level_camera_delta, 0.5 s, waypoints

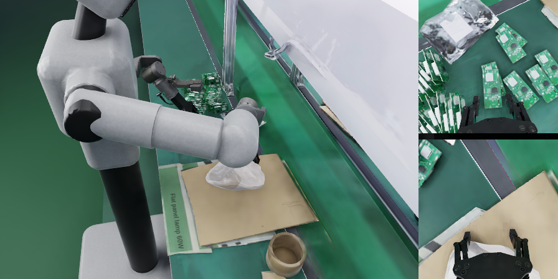R 121 838 817, 7 98 20, 93 1 -36, 72. L -55 843 1054, 61 78 -13, -22 1 -98, 49. Camera 869, 0 67 74, 100 0 0

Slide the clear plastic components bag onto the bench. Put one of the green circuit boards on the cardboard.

R482499454498495500500 L500502499499500500473
